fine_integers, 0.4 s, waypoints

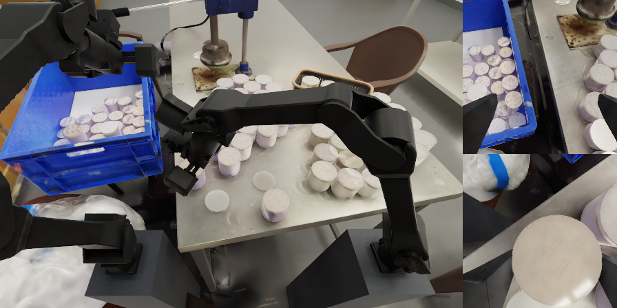R 199 158 73, 17 32 -93, 89 -45 0, 62. L 353 301 270, 75 1 -67, 1 -100 -1, 86. Camera -139 55 552, 63 0 -77, 0 -100 -1
19894,15760,7332,-24815,-15263,-4672,6209,35341,30117,26986,-28590,-54,-12799,8600

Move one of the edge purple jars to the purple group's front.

19681,15473,5862,-24779,-15263,-4707,5672,35343,30092,27039,-28593,-59,-12834,8600
